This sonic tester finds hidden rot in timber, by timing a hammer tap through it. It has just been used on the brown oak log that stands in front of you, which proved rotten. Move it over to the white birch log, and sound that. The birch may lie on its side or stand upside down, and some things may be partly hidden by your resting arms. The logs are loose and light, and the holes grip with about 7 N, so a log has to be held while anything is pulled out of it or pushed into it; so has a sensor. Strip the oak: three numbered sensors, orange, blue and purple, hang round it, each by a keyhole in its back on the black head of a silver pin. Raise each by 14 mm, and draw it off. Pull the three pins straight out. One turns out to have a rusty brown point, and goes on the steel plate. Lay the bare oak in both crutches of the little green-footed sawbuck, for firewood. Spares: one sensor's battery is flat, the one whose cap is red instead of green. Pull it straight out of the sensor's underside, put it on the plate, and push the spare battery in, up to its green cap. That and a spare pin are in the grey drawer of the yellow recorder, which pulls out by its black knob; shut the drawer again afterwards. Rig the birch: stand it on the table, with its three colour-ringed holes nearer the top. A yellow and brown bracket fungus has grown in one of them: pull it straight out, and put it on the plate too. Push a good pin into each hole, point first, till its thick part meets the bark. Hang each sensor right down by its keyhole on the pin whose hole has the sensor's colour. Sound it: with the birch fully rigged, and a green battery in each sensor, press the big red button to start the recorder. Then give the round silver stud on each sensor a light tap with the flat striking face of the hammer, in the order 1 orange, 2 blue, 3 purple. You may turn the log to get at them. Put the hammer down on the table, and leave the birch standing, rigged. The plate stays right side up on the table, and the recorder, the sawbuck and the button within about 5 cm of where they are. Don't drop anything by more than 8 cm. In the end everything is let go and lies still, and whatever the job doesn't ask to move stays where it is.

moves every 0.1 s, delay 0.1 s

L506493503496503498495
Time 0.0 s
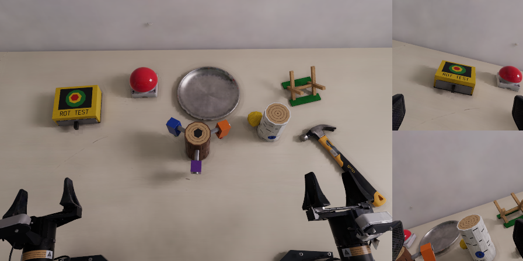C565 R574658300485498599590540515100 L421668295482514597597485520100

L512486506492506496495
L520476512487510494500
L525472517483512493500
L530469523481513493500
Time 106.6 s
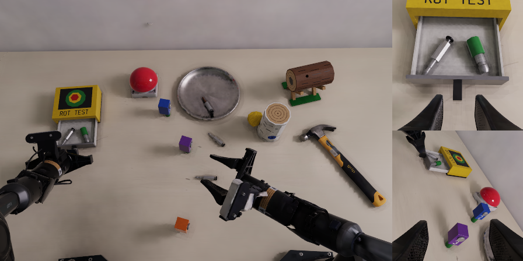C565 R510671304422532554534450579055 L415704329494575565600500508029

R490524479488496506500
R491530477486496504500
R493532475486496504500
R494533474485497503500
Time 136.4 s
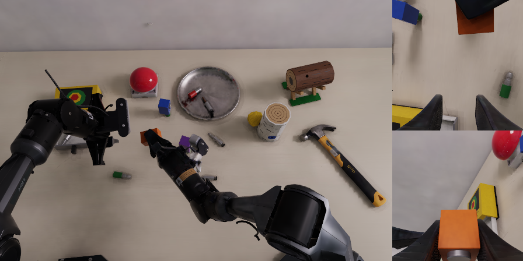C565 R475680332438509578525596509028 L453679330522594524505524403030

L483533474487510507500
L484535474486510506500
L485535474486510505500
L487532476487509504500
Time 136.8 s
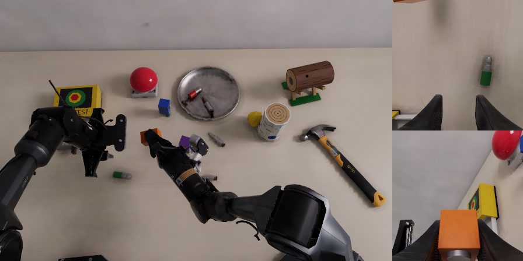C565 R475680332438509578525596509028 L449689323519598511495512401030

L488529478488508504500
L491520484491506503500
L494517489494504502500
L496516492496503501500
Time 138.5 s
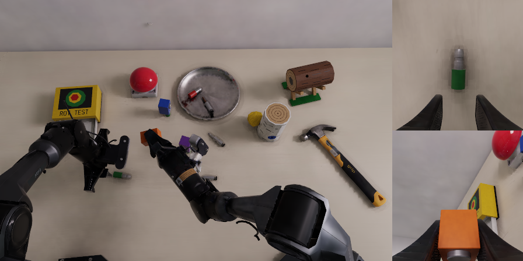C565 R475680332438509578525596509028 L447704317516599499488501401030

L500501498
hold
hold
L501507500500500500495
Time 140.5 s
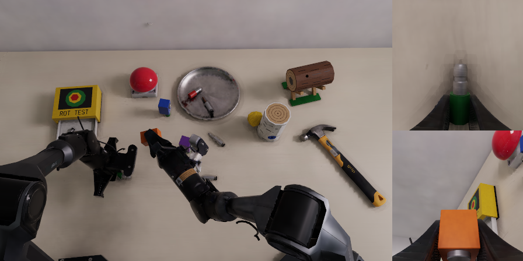C565 R475680332438509578525596509028 L449717316516599498486500401016

R491500507 L499468505500497497490
R484500512 L498463512501492492490
R480504515 L496462517500488488490
R485508512 L496460522501486484490
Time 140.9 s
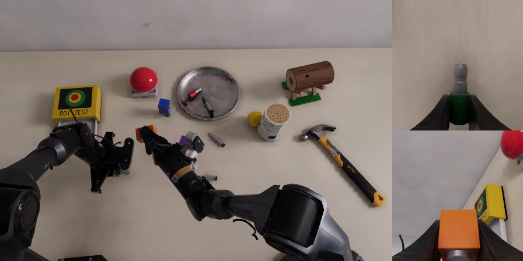C565 R471677334438506578523597510028 L449709318521598498491500400016

R493509508499500497490 L497459523502487482490
R498509504 L499468516503491487490
R500509504 L499471514503494488490
R500508503 L499473512503495490490
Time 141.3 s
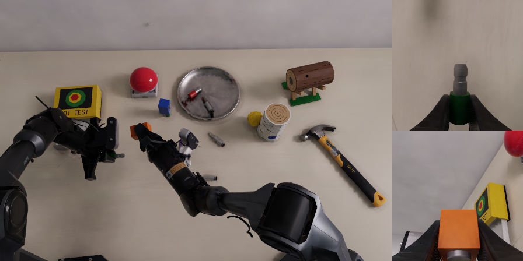C565 R468678335437507578524597511028 L448699325538593504506502400016

R500508503 L499472513504495490490
R499506502 L499475511504495491490
R499504502 L499480508503497494490
R500502501 L502483506502498496490
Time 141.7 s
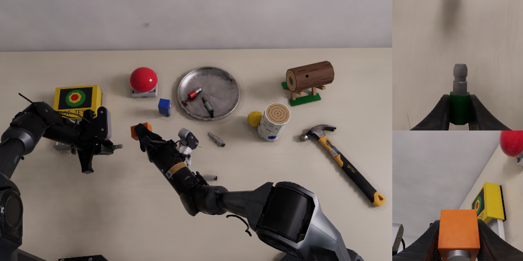C565 R468680336438508578525596510028 L447693329546588509512504401016

L504484505502499497490
L505485504502499497490
L506485504502499497490
L507485504502498497490
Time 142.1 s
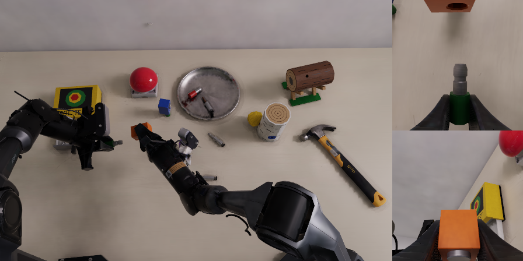C565 R468680336438509578525596510028 L448691330548587511513505401016

L507485504502498497490
L506487503
L505489502
L503490501
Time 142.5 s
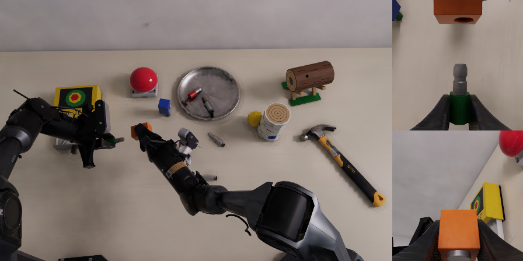C565 R468680336438509578525596510028 L449689331549587512514506401016

L502491501
L502491501
L502491501
L502493500
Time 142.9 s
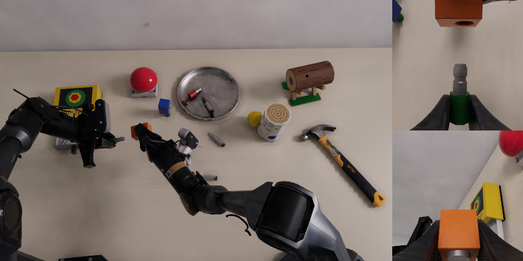C565 R468680336438509578525596510028 L450689331549586512514506401016

L501496500
hold
hold
hold
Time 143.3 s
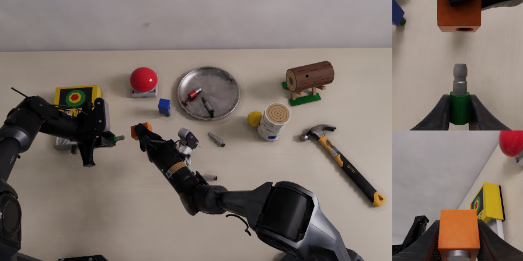C565 R468680336438509578525596510028 L450687331550586513515506401016

hold
L504498500
L507497500
L508497499
L508497499
L507498500500499501490
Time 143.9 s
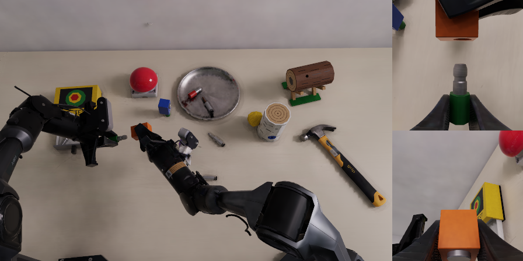C565 R468680336438509578525596510028 L453686331550586513514506401016

L508498500
L506498501
L503499501
L499500502
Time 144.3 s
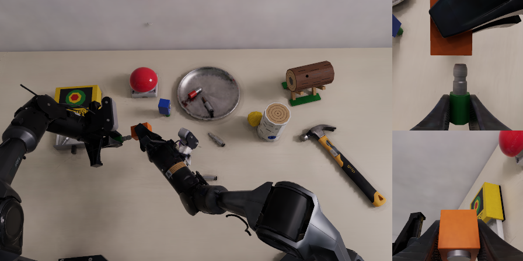C565 R468680336438509578525596510028 L455685330550586512515505401016

L498501502
L498501503
L498501503
L498501502
L498501502
L498501501
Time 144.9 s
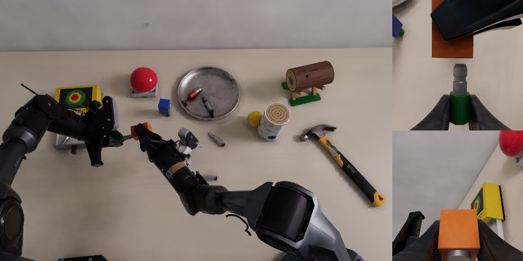C565 R468680336438509578525596510028 L455685331549586513515506401016

hold
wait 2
L503500500
L507499501
L511497501
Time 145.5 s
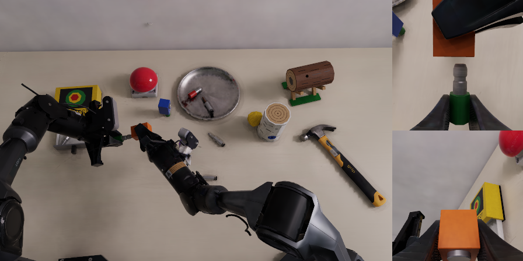C565 R468680336438509578525596510028 L456685331549586513515506401016

L513496502
L514496502
L514496502
L510498501
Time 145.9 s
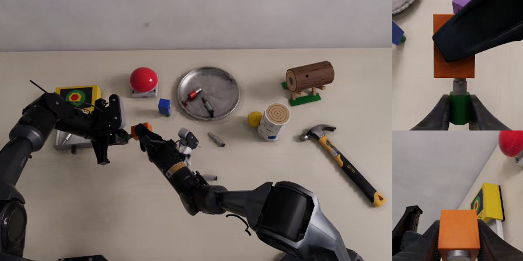C565 R468680336438509578525596509028 L460684332549586513515507401016

L508498501
L509498500
R498499499 L511497500
R498499499 L511498500
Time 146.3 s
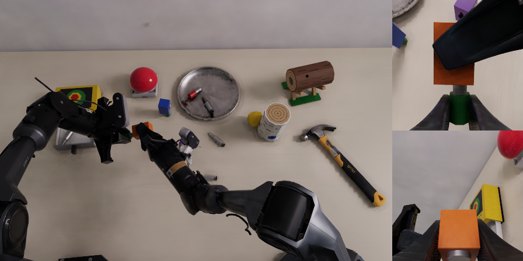C565 R469680337439509578525596509028 L461684333547587514516508402016

R498499499 L512497499
R498499499 L514497499
R498500498 L513498498499501497490
R497500498 L512498497499501497490
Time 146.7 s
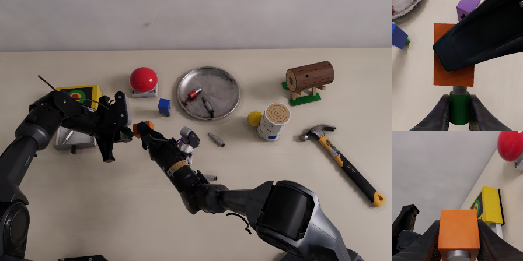C565 R470680338439508579525596509028 L462683333546587515517508402016

R497500497 L512498497498501497490
R497500497 L512498497498501497490
R497500497 L512498497499501497490
R497500498 L512498497499502497490
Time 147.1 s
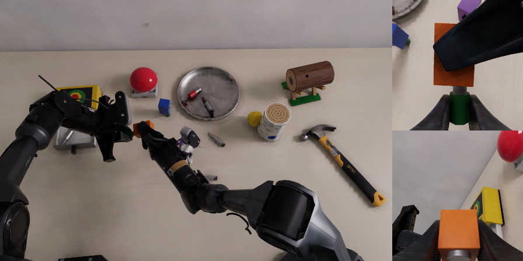C565 R470680338439508579525596509028 L462683333546587515517508402016

R497500498 L511498497499502497490
R497500497 L510499496498502497490
R497500497 L509498496498501497490
R497500497 L509498496498501497490
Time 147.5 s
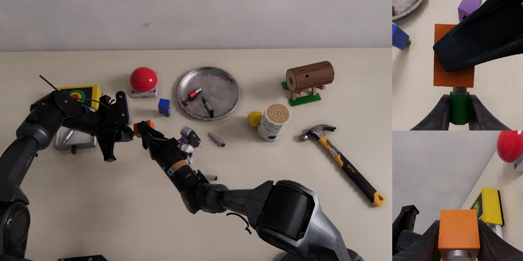C565 R469680337439509579525596509028 L464683333547587515516508402016

L502500498
L502500498
L502500498
L502500497
L502500497
R498500499 L502500497
L502500497
R498500499 L502500497
L502500497
L502500497
L500500497
L497501497
L497501497
R498500499 L497501497
L497501497499500500520
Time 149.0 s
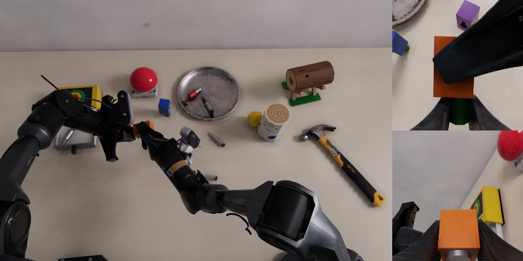C565 R470680337439508579525596509028 L464683334548586515516508402016

L498501497499500500520
L496502497499500500513
L496501500
L496501501
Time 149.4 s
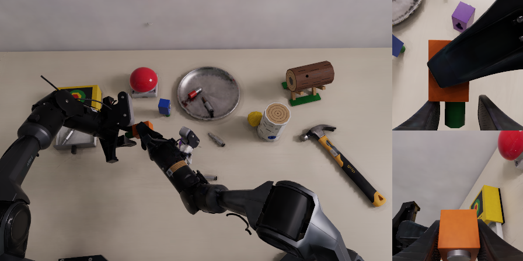C565 R469680337439509579525596509028 L464683332549586513516506401035

L496501501
L497501501
L497501501
L496500502
